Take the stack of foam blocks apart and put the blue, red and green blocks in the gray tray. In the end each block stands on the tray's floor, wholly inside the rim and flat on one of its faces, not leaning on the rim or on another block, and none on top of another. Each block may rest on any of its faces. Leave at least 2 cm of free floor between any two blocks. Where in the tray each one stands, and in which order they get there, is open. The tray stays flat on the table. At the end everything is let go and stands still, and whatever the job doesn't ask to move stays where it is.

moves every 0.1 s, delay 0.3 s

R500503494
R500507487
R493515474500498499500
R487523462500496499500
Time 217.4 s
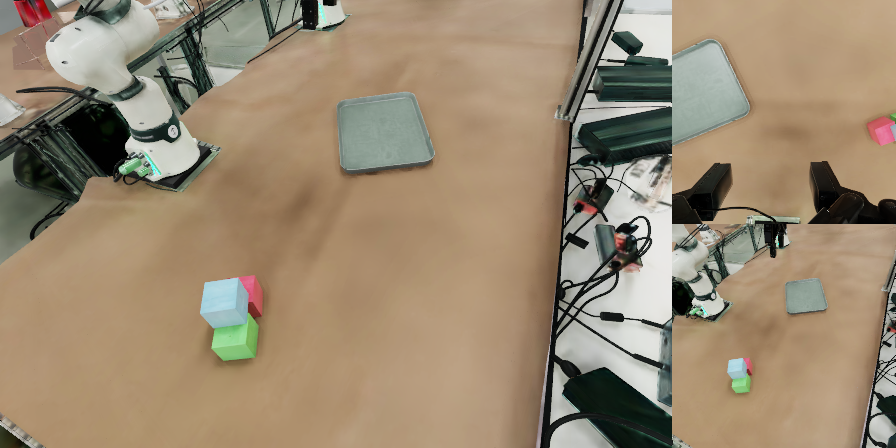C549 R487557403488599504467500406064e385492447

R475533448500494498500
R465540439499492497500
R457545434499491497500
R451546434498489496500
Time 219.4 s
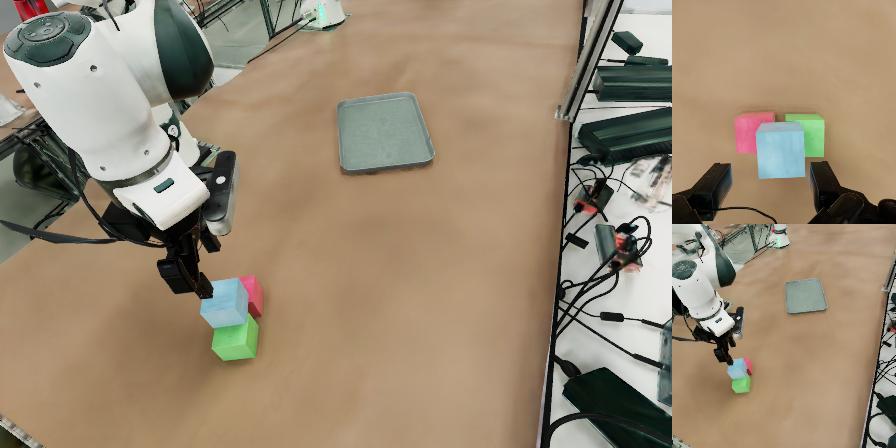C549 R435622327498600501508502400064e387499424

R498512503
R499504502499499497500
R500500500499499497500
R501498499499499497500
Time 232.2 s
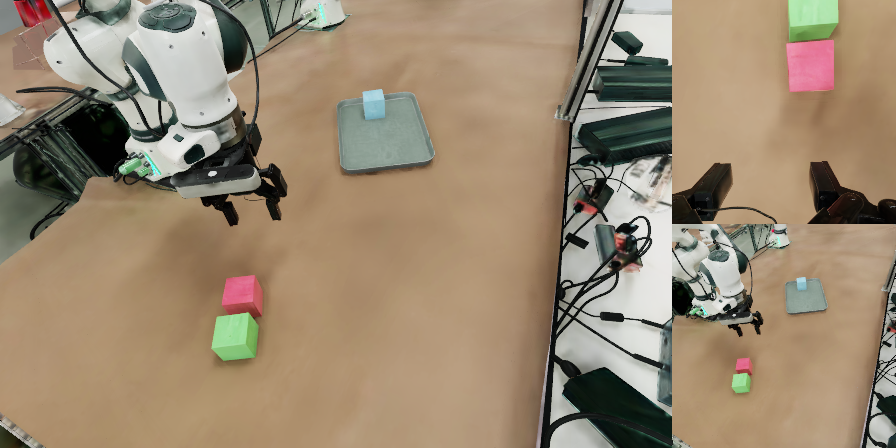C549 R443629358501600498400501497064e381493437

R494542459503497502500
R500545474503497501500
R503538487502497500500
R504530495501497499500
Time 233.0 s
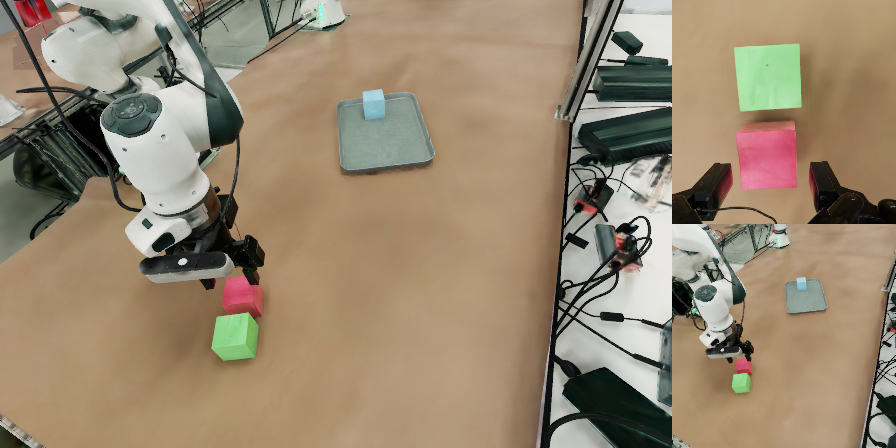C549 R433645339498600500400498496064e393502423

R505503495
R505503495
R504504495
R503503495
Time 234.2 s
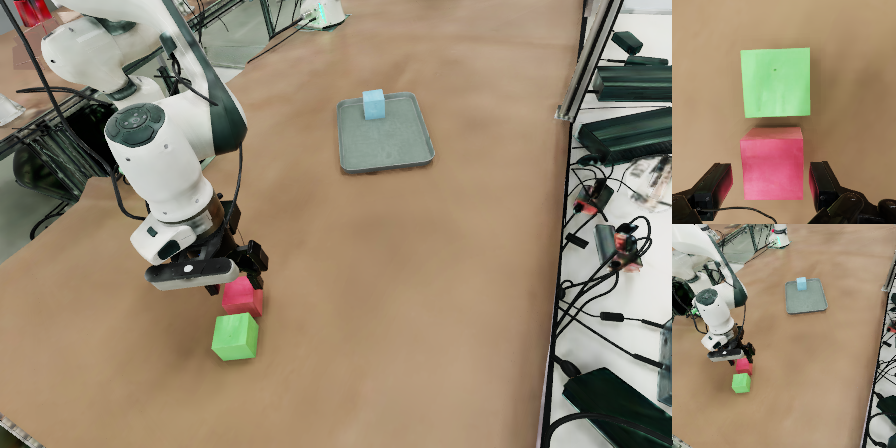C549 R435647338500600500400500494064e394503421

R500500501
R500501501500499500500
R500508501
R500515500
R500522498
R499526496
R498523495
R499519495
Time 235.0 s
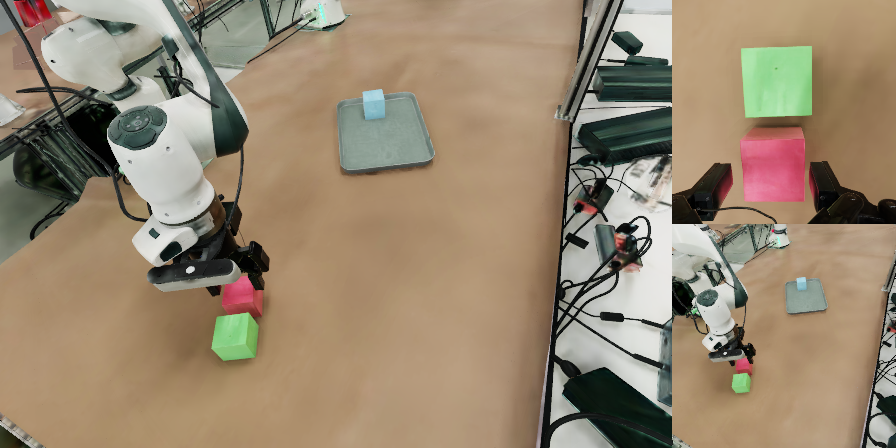C549 R435650338500600500400500494064e395505420

R500510497
R501503498
R501500499500500500460
R501498499500500499460
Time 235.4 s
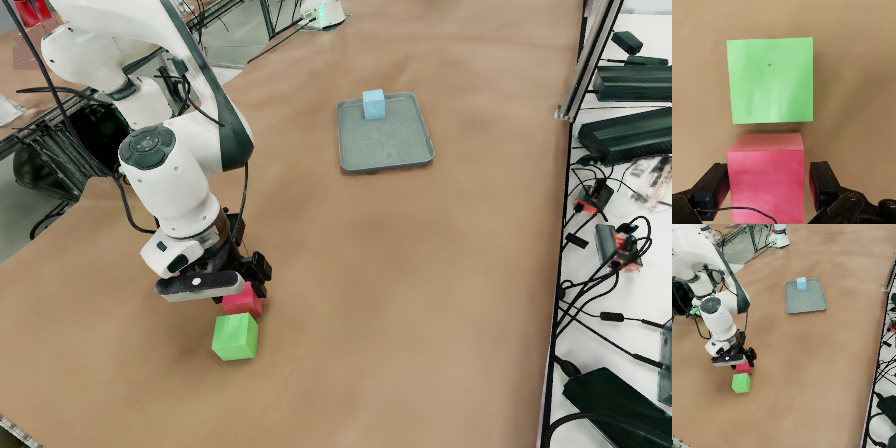C549 R434655338500600500400500494064e397507418

R501499499500500500460
R500499500500500500460
R500500501500499500460
R500500501500499500460
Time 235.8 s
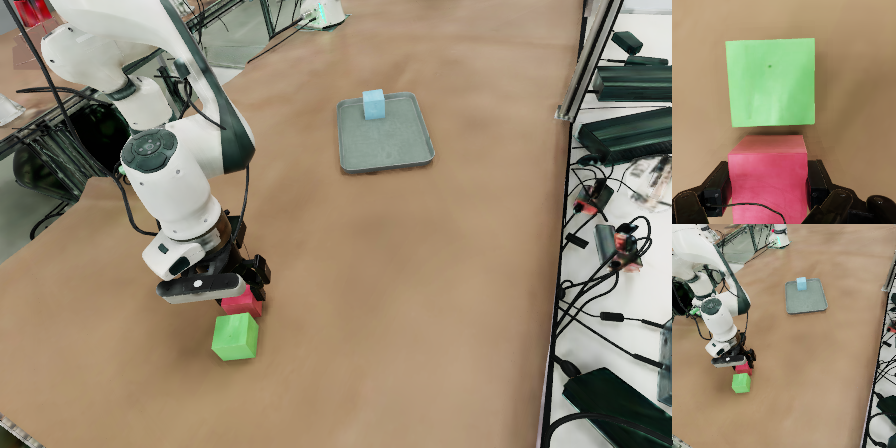C549 R435655337500600500400500494050e398507417

R500500501500499500460
hold
hold
hold
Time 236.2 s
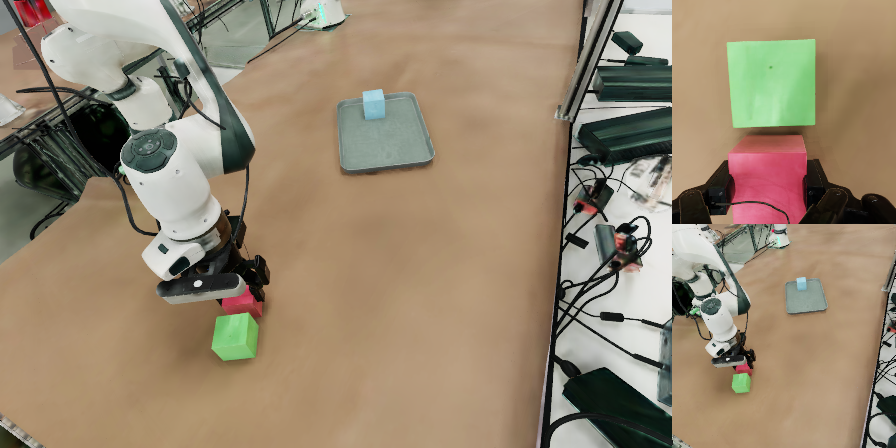C549 R435655337500600500400500493050e397507417

hold
R496493505
R493485510
R494468511
R495451513
R505438529
R514433546
R529446564501503501490
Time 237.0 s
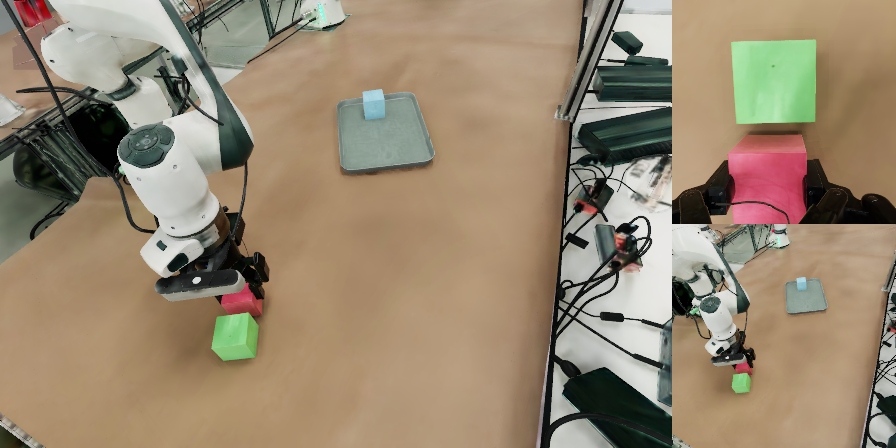C549 R435649338501600499400501491050e394503422

R539463575502503501490
R540481584502503502490
R538492587501503502490
R535497588501503503490
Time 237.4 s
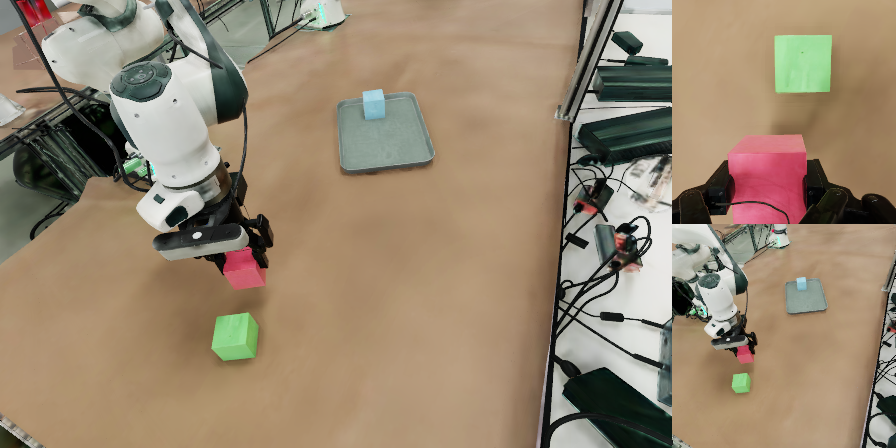C549 R444635349502600499400502491050e389497430

R534497587500503502490
R535496584500503501490
R536496582499504501490
R536496580499504501490
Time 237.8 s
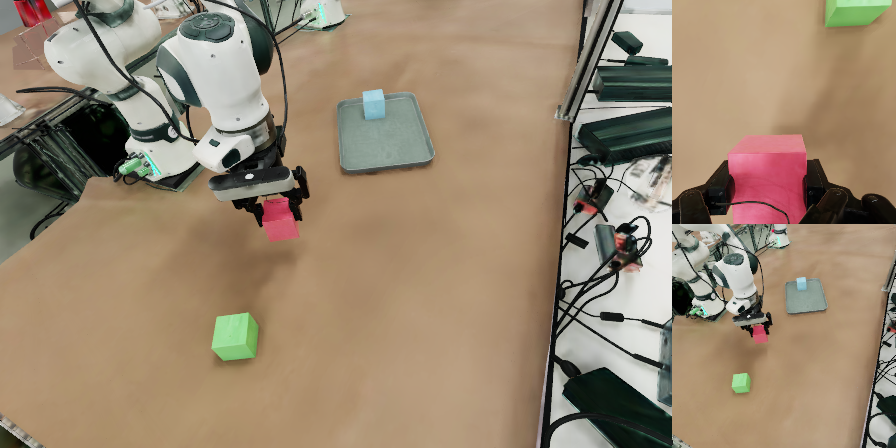C549 R459634375501600501400501491050e387494438

R537496579498504500490
R537497578498504500490
R538497577498503500490
R539497576498503500490
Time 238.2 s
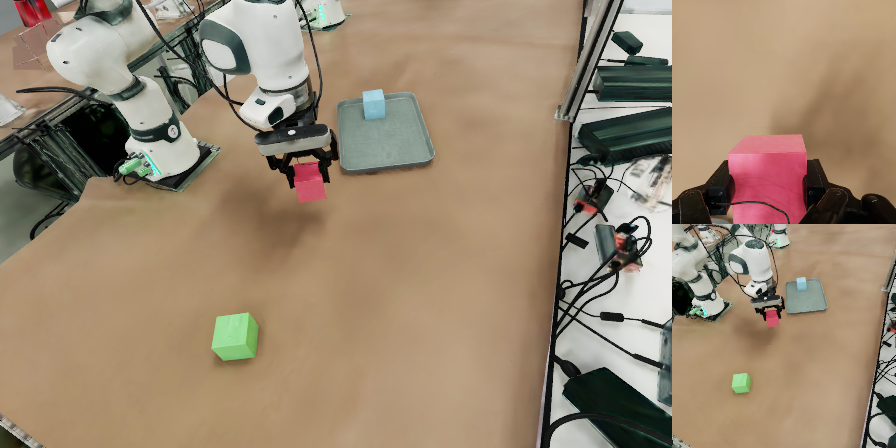C549 R473633400500600502400500492050e388493444

R542498574498504500490
R545500574498504501490
R547502573499504502490
R549504574499503503490
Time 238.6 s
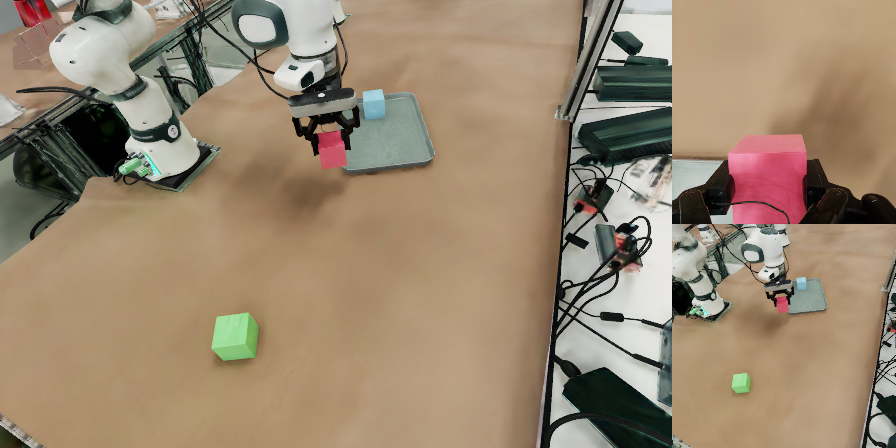C549 R486632428502600501400502493050e392494449

R551505573499503503490
R553511571498504503490
R554517570498504504490
R544532556498504504490
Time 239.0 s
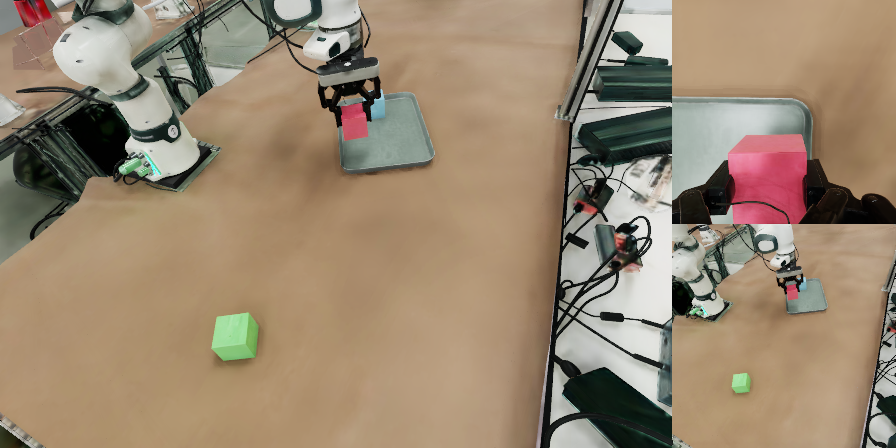C549 R501632452503600502400503493050e400497453

R535544543498503504490
R520550522498503504490
R511551508497503503490
R503540499497503501490
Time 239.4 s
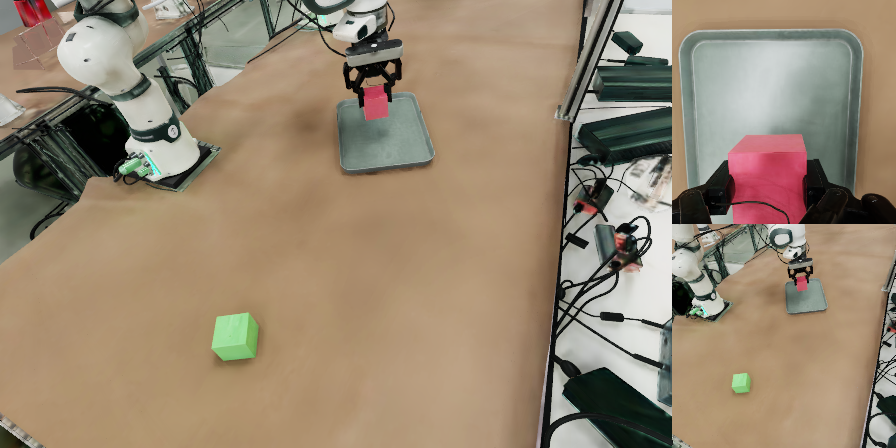C549 R513639471502600502400502494050e411504457

R497530496497503500490
R497517496497503500490
R498508496497503499490
R499503497497502499490
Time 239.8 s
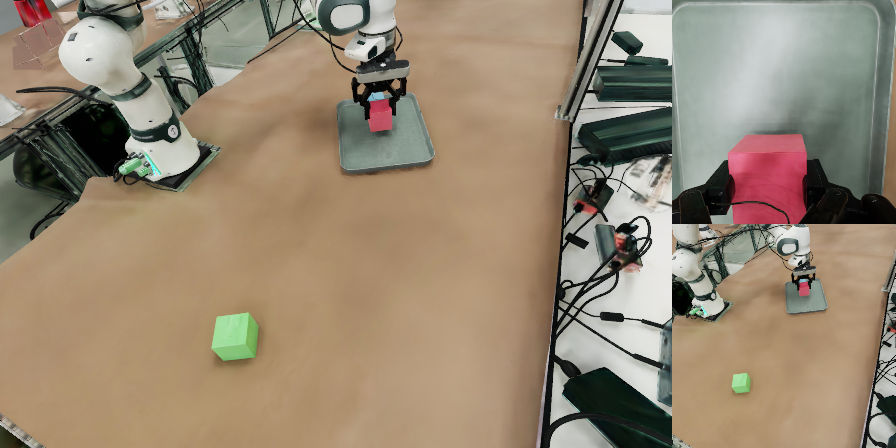C549 R513650473499600502400499494050e419510457

R499501497497502499490
R498501497497502499490
R498501497497502499490
R497501497
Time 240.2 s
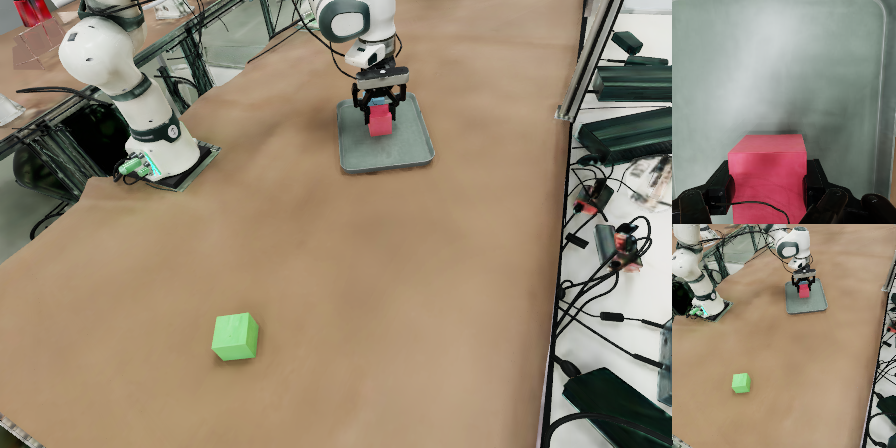C549 R513652472499600502400500494050e420511458

R497501498
R498500499
R498499499
R499498499
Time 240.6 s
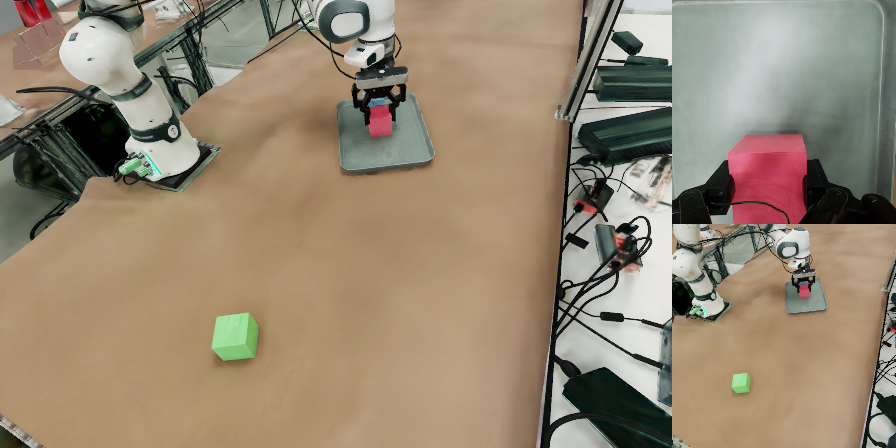C549 R513652472500600500400500496050e420511458

R499498499
R499498499
hold
hold
hold
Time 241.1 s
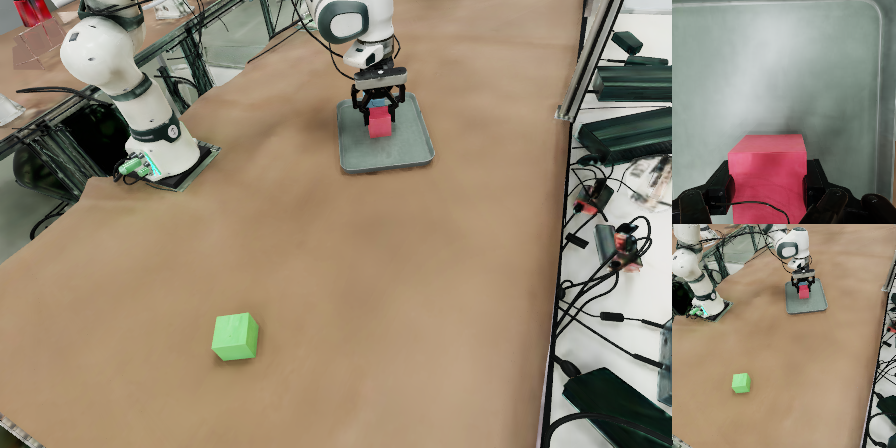C549 R513652472500600500400500496050e420511459

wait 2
R502502501
R504504501
R500505500500500500514
R496506500500500500514
R494499500500500500514
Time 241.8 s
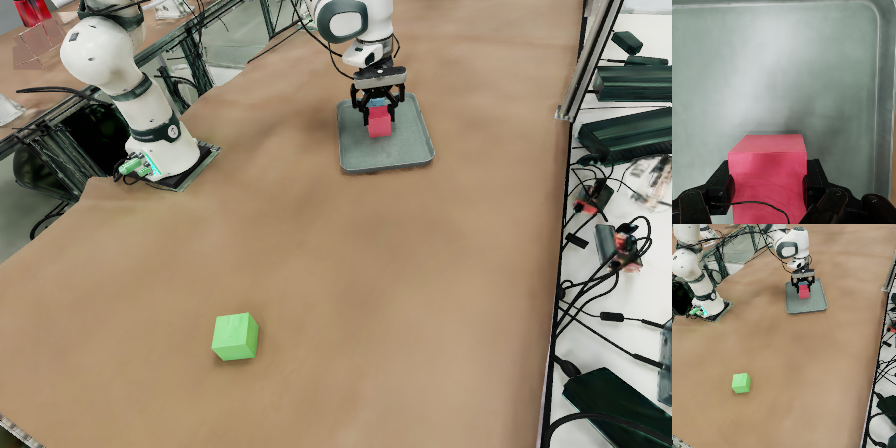C549 R512652472500600500400500496050e419510459

R493492499500500500510
R494482499
R495474499
R494461498
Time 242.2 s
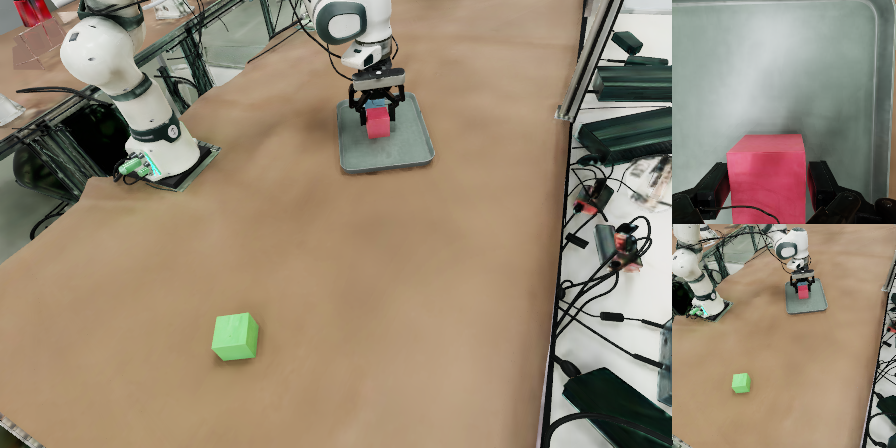C549 R511653472500600500400500496064e419510459

R492450497
R482447477501500503500
R473448459501500503500
R466463439502499503500
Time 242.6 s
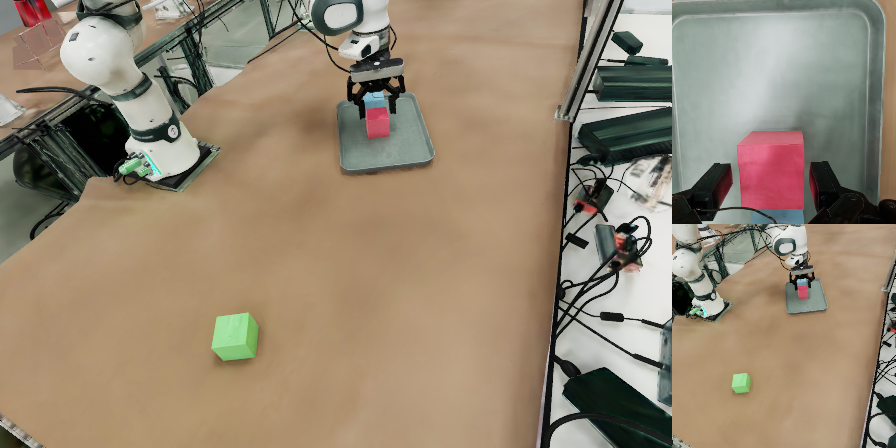C549 R512644471503600499400503496064e413506458

R462478426502499503500
R457491422502499503500
R453498422503498503500
R453500425503498503500
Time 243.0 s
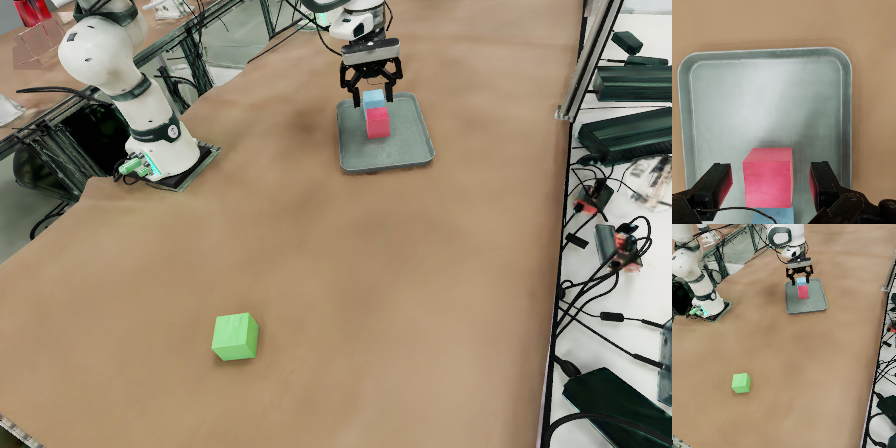C549 R506631455503600498400503497064e403499455

R455499426503498501500
R458498427503497500500
R460497427503497499500
R461497427503497499500
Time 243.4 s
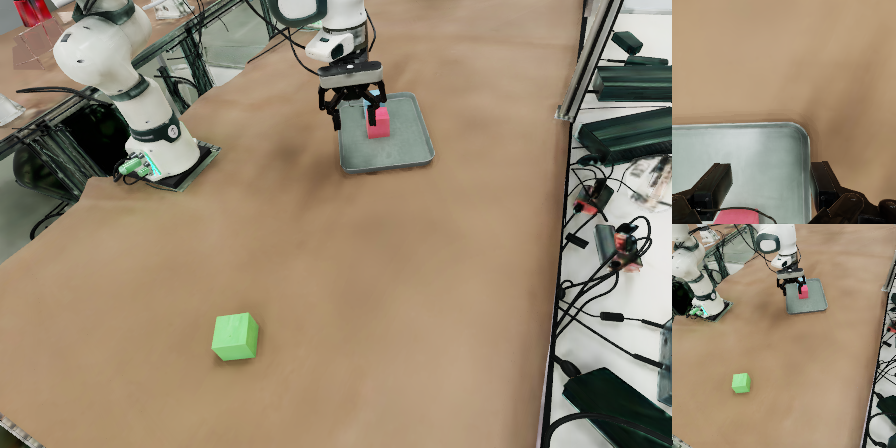C549 R492631429499600498400499498064e395495450

R462497426502498498500
R463498425502498498500
R463498425502497498500
R464499424502497498500
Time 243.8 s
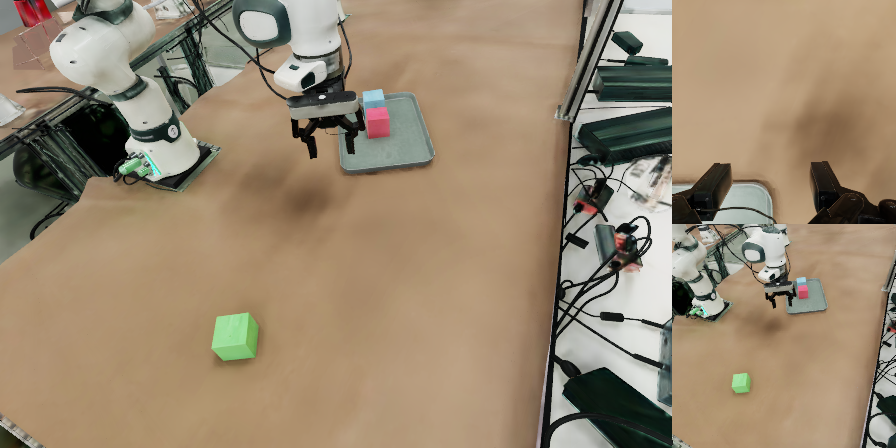C549 R479630405498600498400498497064e390494446

R465499423502497498500
R467499422502497498500
R469500419501497499500
R471501417501497499500
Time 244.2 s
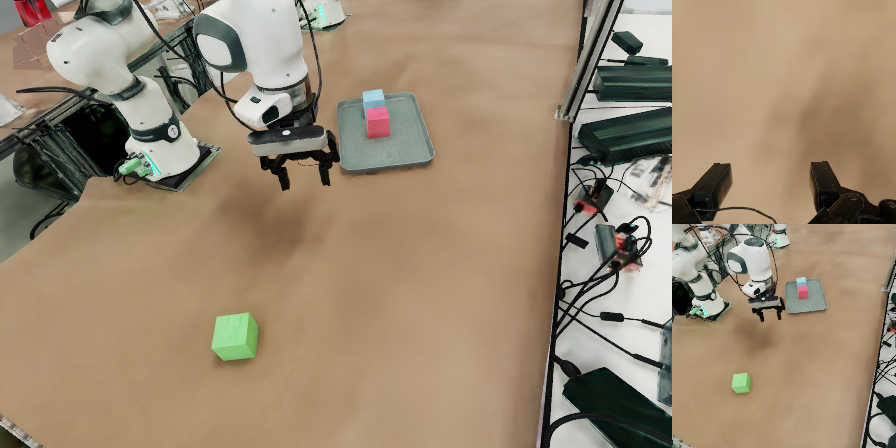C549 R465630381499600499400499496064e387493441

R471503416502497500500
R472505413502497500500
R473506411503498501500
R474510411503497501500
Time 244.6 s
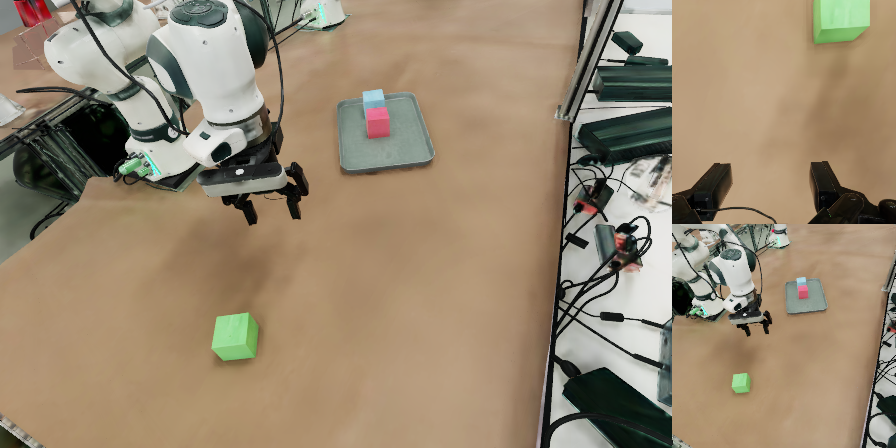C549 R450629355501600497400501496064e386495434

R476514411503497501500
R482526423504497501500
R486537434504497501500
R495545456504497501500
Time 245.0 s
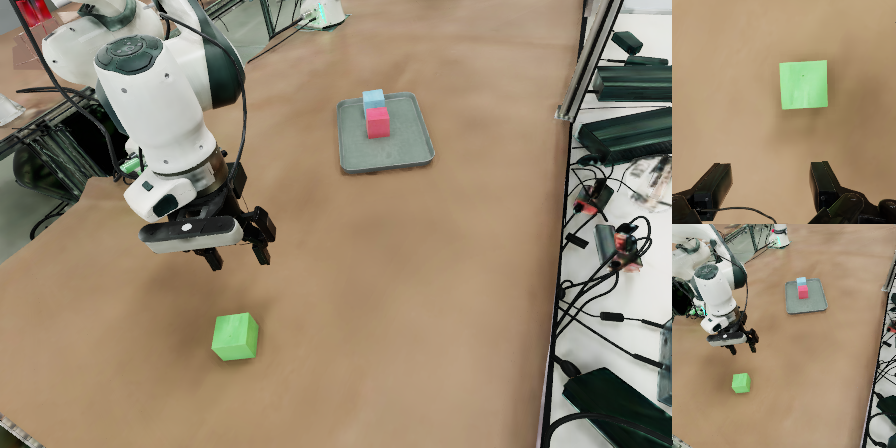C549 R440629332501600497400501496064e390500426

R503548474504497501500
R507541491503497500500
R509533500502497499500
R509520500501497498500
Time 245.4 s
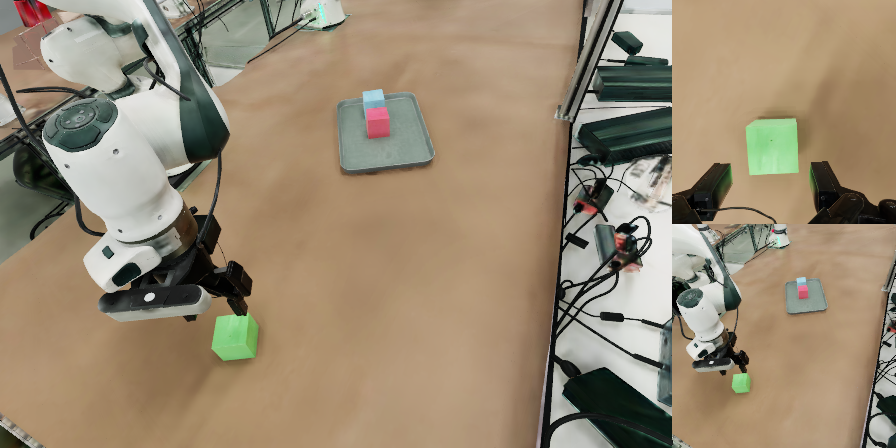C549 R433639318499600498400499496064e395507416

R509511498501498497500
R508506497501498497500
R508504497501498497500
R508504497501498497500
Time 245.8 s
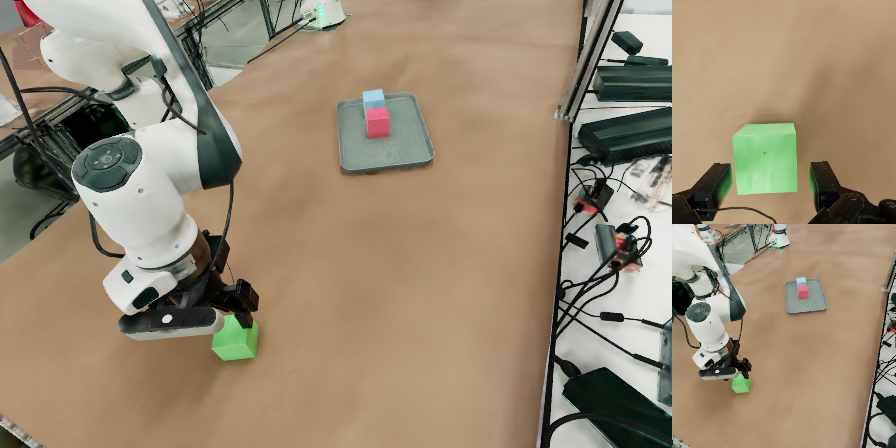C549 R433646318497600500400497495064e398511412

R507504497501498497500
R506504497501498498500
R505504496
R504503496
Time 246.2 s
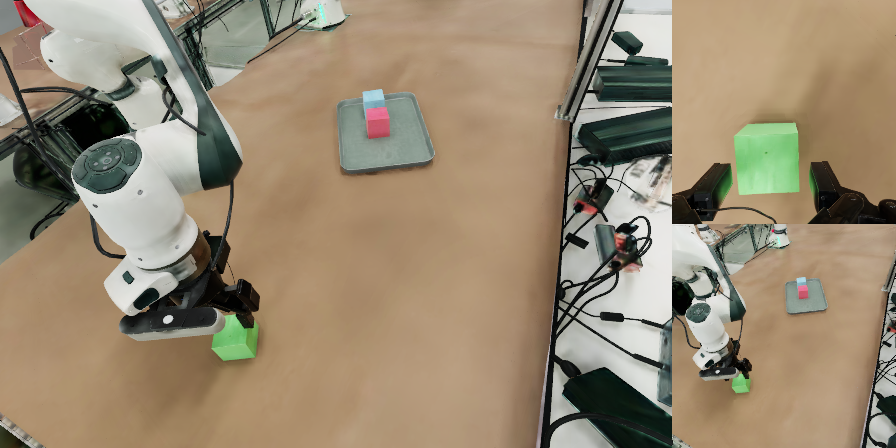C549 R434646319499600500400499494064e398511412

R503503497
R501502499
hold
hold
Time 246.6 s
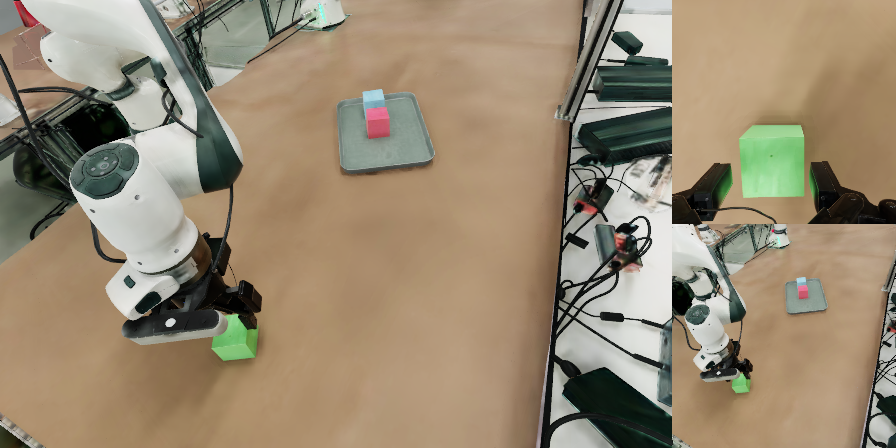C549 R435647318500600500400500493064e398512411

R499498501
R499498501
R499498501
R499499502
